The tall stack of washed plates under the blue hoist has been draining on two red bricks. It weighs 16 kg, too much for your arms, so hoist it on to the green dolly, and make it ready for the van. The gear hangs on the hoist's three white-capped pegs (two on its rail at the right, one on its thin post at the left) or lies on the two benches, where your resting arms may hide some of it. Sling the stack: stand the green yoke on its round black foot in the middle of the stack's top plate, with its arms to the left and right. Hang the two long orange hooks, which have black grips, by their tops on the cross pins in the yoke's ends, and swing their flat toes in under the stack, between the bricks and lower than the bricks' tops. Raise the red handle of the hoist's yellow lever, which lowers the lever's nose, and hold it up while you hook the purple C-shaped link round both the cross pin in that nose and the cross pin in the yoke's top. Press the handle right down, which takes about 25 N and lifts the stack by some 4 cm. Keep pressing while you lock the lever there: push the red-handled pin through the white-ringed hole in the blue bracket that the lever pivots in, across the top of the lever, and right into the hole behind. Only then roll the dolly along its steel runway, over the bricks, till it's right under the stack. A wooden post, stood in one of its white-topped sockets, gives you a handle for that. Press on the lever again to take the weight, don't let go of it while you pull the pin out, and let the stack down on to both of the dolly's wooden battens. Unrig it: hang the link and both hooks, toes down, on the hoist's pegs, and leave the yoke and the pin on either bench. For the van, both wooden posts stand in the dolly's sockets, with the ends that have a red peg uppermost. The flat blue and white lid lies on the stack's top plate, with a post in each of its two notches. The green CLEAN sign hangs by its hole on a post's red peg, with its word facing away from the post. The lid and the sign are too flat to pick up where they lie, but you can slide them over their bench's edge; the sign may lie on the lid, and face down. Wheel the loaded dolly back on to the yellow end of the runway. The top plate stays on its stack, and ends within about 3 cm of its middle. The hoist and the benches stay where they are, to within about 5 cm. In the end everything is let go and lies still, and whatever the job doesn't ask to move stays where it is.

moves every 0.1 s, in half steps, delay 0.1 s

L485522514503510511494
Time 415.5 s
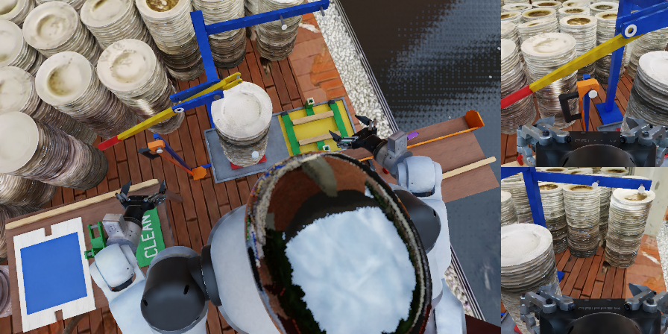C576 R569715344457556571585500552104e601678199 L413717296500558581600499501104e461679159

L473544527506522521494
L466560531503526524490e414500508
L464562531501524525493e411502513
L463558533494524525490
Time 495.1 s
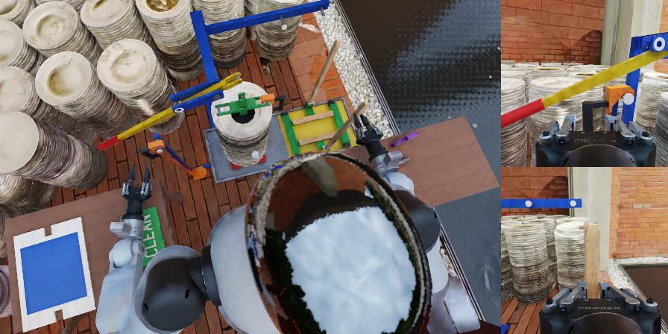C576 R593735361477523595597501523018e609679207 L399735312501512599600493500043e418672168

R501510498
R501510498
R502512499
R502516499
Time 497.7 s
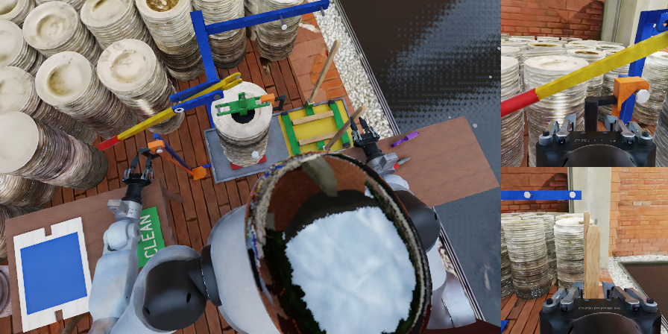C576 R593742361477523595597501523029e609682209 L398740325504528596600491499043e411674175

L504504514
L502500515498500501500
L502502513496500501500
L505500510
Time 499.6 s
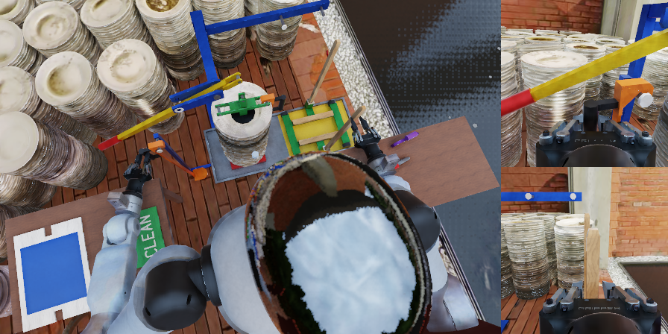C576 R594738356477523595597500523032e609678206 L399741327504533594599490499021e409673177

R508466465503498489500 L500462506
R509468469506494475500 L503458505
R510472474507494469500 L509466476
R511474478508494467500 L516478446
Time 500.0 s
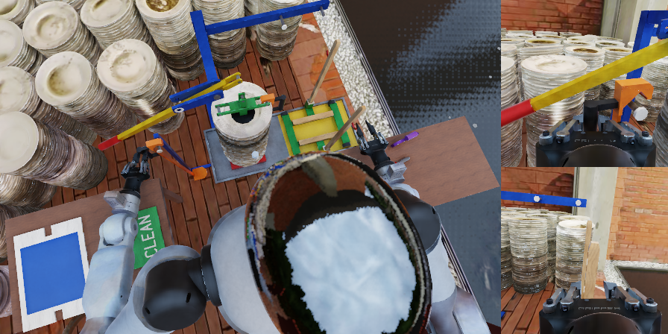C576 R596732350478523595595484526033e610670199 L399734326504532595600490499021e409669174

R506484487506496479500e512474493 L514494454
R508484488506494479506e516474494 L528496462499502502490
R505484483507490469505 L545490461
R508488488504494478500 L536494471e531494472
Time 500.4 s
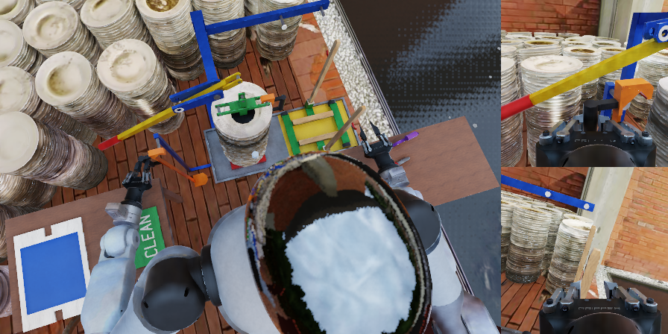C576 R597729347478523595589465530038e611666197 L405734316504533594600491498021e412665168

R507488492505496485500 L543492488501500504490e529504479
R507486490506494479500 L557486498502500509490
R510486486505494476500 L580488497500504506490
R512486487505494476500 L581490508498504506490
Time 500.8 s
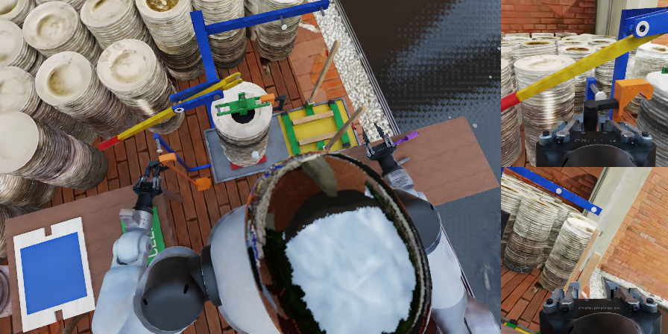C576 R599726345477523595582452531038e611662196 L415734314503534594600496498021e418665164

R512484487507492475500e508476494 L575488522500502508490
R512486487507492477500e510476495 L574484531502502509490e524534505
R510488486505492476506 L563482546502500509490e522548517
R512486487506492475506 L556482558500500508490
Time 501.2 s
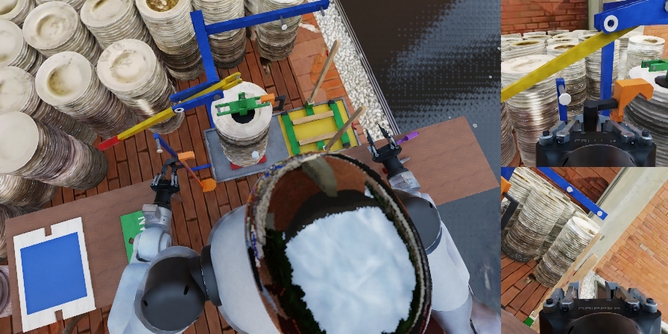C576 R601723343476523594570437533039e612659194 L428734318501537593600503498021e421670166

R512484489507494477500 L551478565502502509490
R514486488507494477500 L546478568502502507490
R512486487507492477500e507476496 L541480571502500507490
R514486488507492477500e513472498 L538478574504500507490
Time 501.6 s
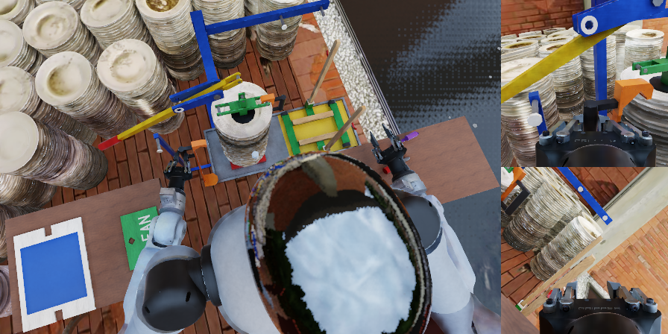C576 R603720340475522594556424533043e611656192 L437733330499539592600509497021e423681174

R512488487505492476500 L538478574502502507490
R514488488505492476500 L535484573502502509490
R514486488507492477500 L530484574502500509490e527564564
R519484487508492473505 L528486575e530562567
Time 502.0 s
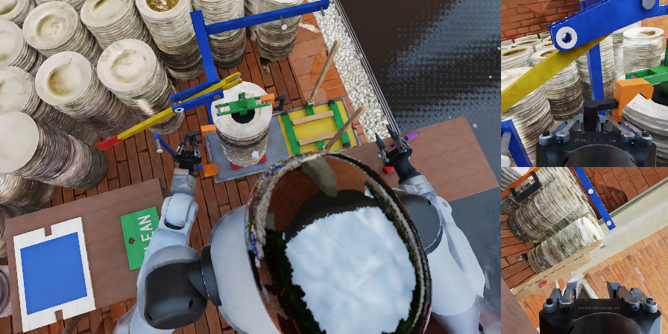C576 R605717338473522594540414532043e613651192 L444732343497539592599515496021e425693185

R522486483507492469505e513466498 L523486578501500502490
R518490489504494478500e522464504 L512488558
R514492488503492476500 L506490556
R521488485507490469500 L504498564
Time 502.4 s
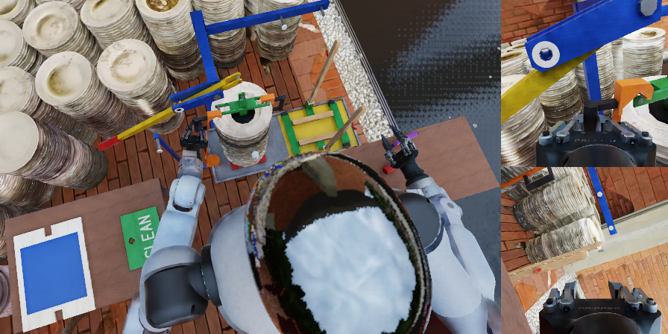C576 R608715336472523593521407530048e614647191 L447731355497540592599516496021e429701196

R528486483508490465500 L503494547
R529490481506490464500e514464502 L498492520
R530492482506488464505e519460506 L499496504
R529496481506486464505 L499496504
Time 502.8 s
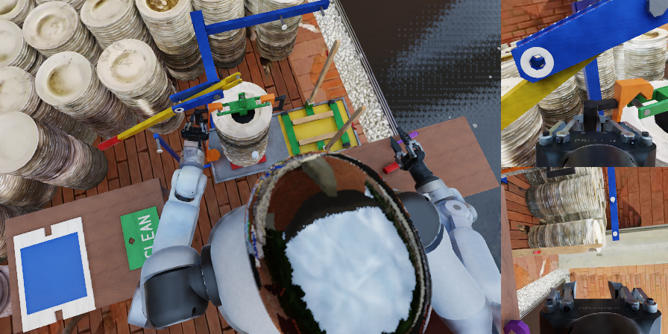C576 R613712333470525592494403524049e614643190 L447731360497539592599516496021e430704202

R534496485508488465506 L499494504
R534496485506488464500 L499494504
R536500486506488464500e515476506 L499494502
R533502487508486465500e516478509 L499496502e486496504
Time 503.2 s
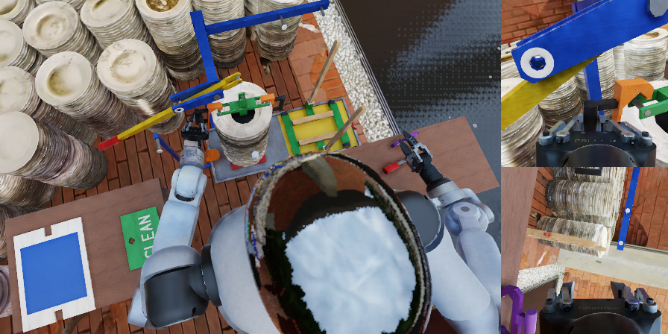C576 R618710330468527591468407517055e616639191 L447731360497539592599516497021e429704202

R531506486506486464500 Le484494504
R535506488506486464500
R533508489508484467505
R534510489508484467505
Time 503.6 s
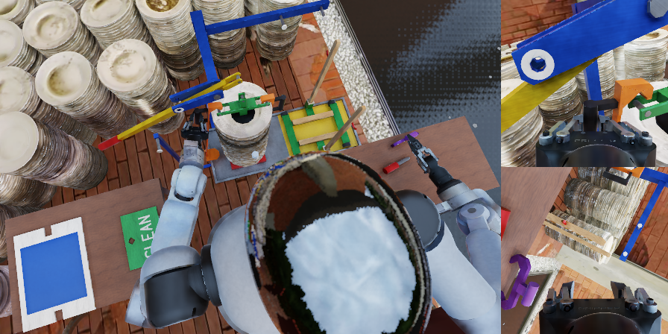C576 R623711327464530588444417506056e619637193 L447730361497539592599516496021e428704202

R534514491508486467506
R533516493508486465500
R533518493508484465500
R533518495508484467500
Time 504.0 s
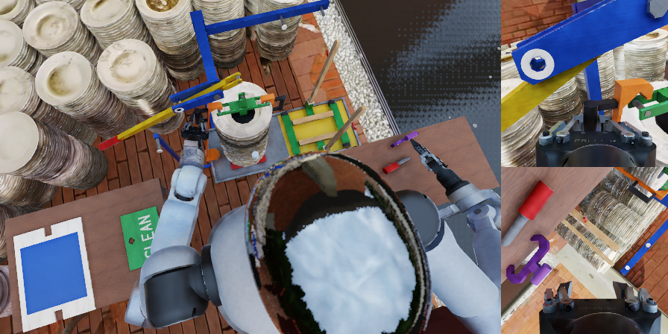C576 R629714326462534586425434493061e622637196 L447730360497539592599516497021e428703203

R532520497510484467500 Le486494504
R532522499510484467500 Le484494504
R529522500509486469500
R525520501507490475500
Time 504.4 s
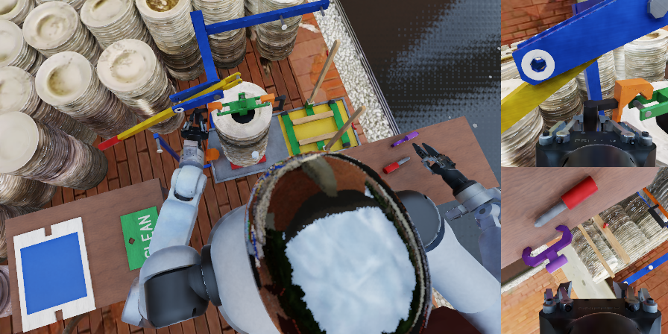C576 R634718325460537584414454480062e625638199 L447730361497539592599516497021e426703203

R519518499506492481500
R511512499503494489500
R508510500503496490500
R508512500503496489500
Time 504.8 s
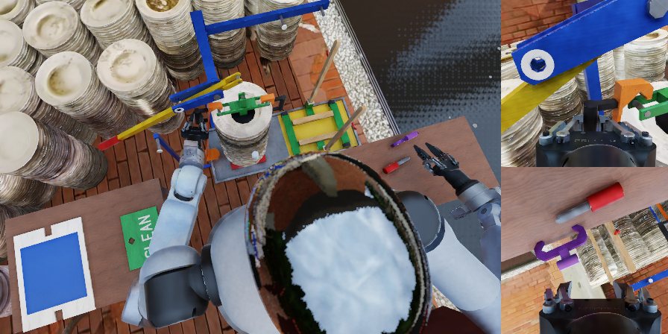C576 R636720325460538584410464474062e626639200 L447730360497539592599516497021e426703203

R510512501503494489500e511496512
R510512501503494489500e511496512 Le484494504
R511514499502494488500 Le484494504
R509514498501496490500
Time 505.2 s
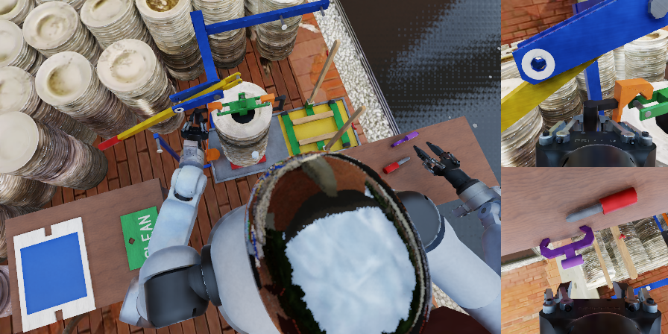C576 R638722326460539583409472469062e628639202 L447730361497539592599516497021e425702203

R506506502
R504504499
R504504499
hold
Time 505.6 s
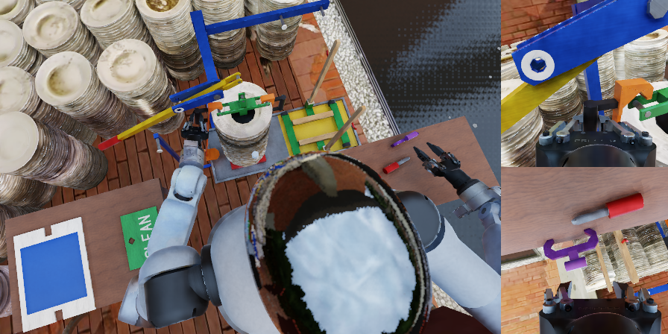C576 R639723326460539583409475468062e628640202 L447730361497539592599516496021e424702203

hold
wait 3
R506510502503496489500
R511518505506490479500
R515518506506490481500
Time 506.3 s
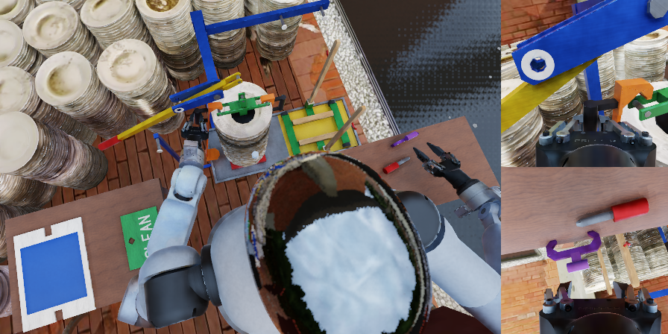C576 R639725326460541582408483464062e628640203 L447730360497539592599516497021e424702203

R511508505503496490500
R510508503502498492500
R508510502503496489500
R507510504503496489500 Le486494504
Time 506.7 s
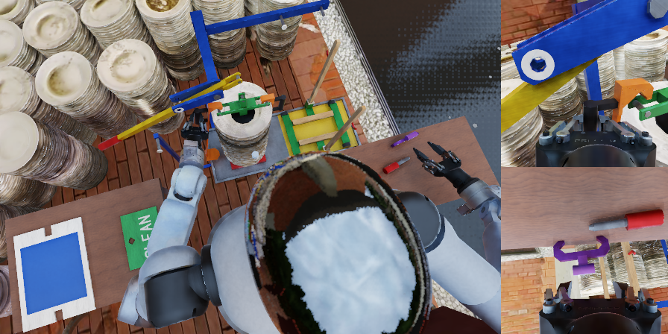C576 R641727327460542582409491460062e630642205 L447730361497539592599516497021e424702204

R507510504503496490500 Le484494504
R507510504503496490500
R509510505503496489500
R506506502502498492500
